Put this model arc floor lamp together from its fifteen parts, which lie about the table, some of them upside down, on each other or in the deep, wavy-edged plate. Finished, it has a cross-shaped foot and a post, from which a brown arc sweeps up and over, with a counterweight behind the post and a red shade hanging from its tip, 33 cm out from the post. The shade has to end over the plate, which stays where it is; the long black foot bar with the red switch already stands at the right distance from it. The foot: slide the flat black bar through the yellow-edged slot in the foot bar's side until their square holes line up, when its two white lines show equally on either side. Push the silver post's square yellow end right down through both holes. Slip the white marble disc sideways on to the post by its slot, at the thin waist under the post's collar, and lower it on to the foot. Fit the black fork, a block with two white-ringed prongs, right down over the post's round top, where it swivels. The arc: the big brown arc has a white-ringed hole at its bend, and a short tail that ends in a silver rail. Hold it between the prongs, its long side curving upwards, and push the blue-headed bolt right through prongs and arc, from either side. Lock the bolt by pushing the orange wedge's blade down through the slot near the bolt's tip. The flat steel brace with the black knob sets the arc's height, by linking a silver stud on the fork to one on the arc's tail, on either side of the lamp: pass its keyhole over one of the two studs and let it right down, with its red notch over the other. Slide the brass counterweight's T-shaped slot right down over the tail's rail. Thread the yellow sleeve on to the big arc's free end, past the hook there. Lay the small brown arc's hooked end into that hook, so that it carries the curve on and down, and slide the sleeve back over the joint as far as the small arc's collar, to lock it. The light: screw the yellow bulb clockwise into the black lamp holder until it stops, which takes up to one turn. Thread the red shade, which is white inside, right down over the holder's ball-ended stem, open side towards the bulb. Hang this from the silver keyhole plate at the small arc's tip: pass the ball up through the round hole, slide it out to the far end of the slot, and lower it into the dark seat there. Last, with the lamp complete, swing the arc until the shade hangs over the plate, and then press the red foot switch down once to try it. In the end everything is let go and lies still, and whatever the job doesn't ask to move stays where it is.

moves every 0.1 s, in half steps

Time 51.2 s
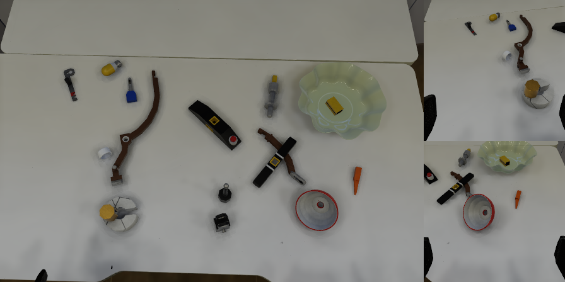C568 R574660247500551586600501499100 L423657260507549587599507488100

L526468520497508494460
L552436540493516489460
L565426555491522485463
L567432560490524481482
L557448553488522483493
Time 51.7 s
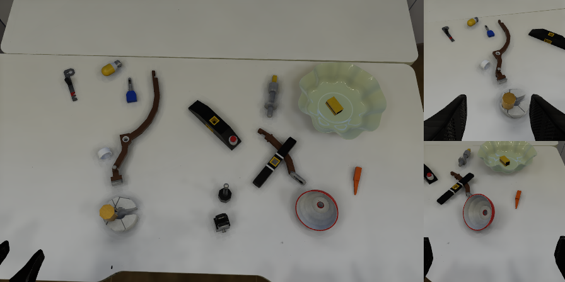C568 R574660247500551586600501499100 L432647268520554582597498477049

L559466553482522481500
L565478555474526482500
L575494556469528487500
L579504553467528491500
L557504537477516494500
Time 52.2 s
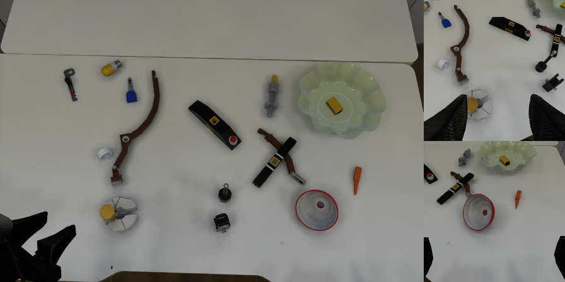C568 R574660247500551586600501499100 L446645277540566563590483461048

L554508540482512500500
L562512541480514502500
L568516542478516504500
L570518544482514506500
L574518546484512505500
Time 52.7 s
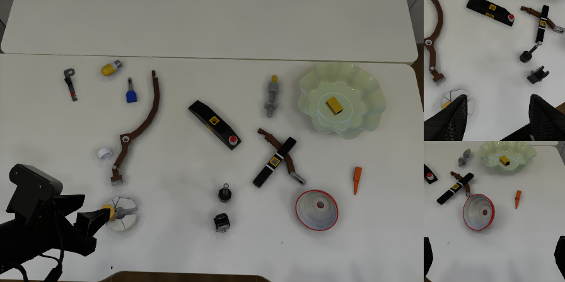C568 R574660247500551586600501499100 L457648283544575549586479454048

L578518547487512507500
L578520547491510507500
L578524545493510507500
L580526543495508508500
L578526543497508506500
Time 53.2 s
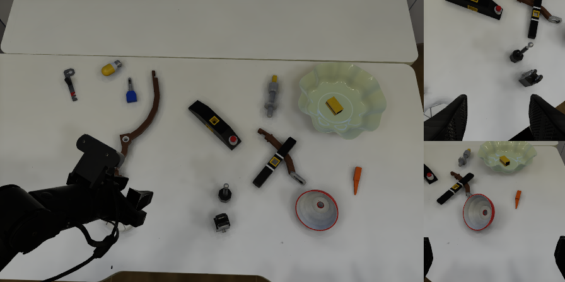C568 R574660247500551586600501499100 L474655292542583537584480449048

L580528543499506506500
L578530541499506506500
L580532537501506506500
L579536535500508504500
L579538533500508504500
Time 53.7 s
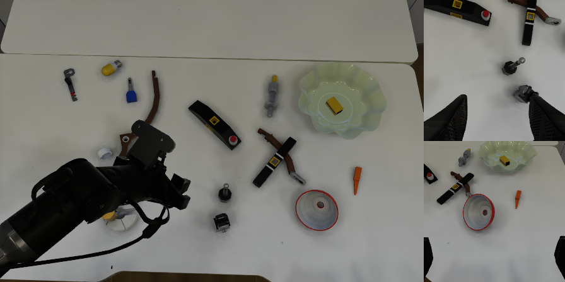C568 R574660247500551586600501499100 L489662299540586533582483445048

L579540533500506504500
L577542533502506504500
L577544533502506504500
L577548529504506502500
L576550526502506502500
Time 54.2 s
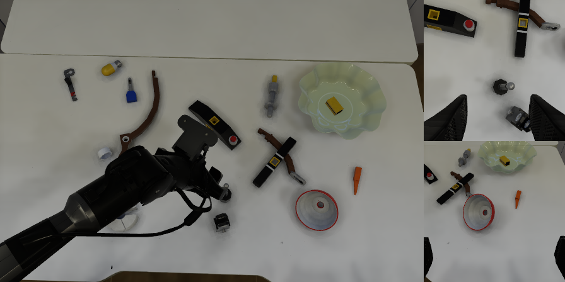C568 R574660247500551586600501499100 L504672305538587531580486441048

L574550524502506502500
L572552524504504502500
L570556524504504502500
L568558524504504502500
L566560524504506500500
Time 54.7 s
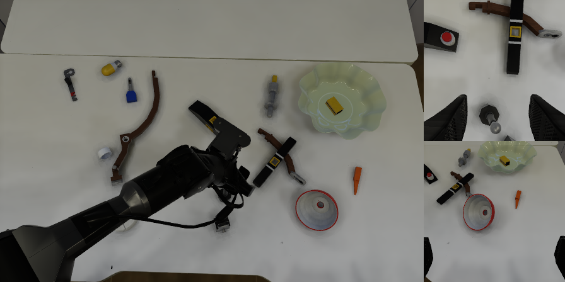C568 R574660247500551586600501499100 L517684310537588530578488438048

L566562520504506500500
L562560517504506500500
L547542512
L539534509
L535530507
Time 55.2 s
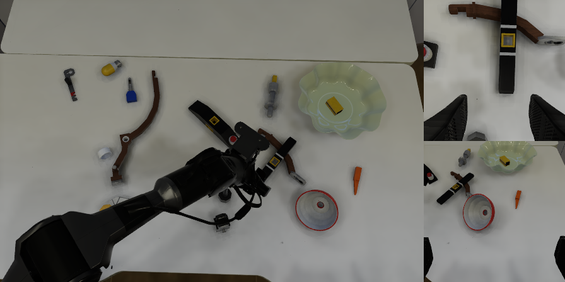C568 R574660247500551586600501499100 L525695312537588530576490436048

L533530505504502498500
L528528504
L524524504
L522518504
L520514504502502500500
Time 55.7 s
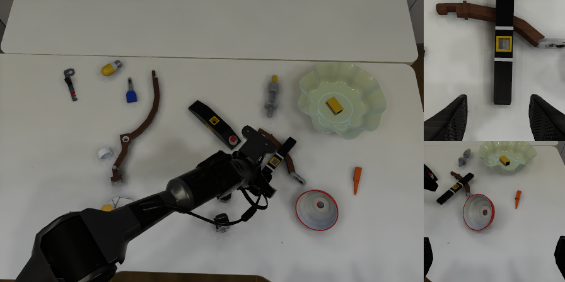C568 R574660247500551586600501499100 L529701313537588530576490436048

L520514502
L520514502
L516516501
L512510499
L510506499
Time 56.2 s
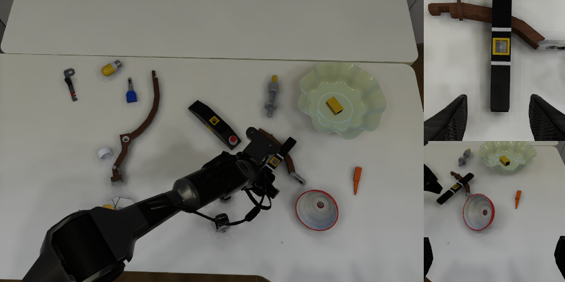C568 R574660247500551586600501499100 L531703314537588530575491435048

L510502499
L510500499
L508500499
L508500499
L506502499
L504500502
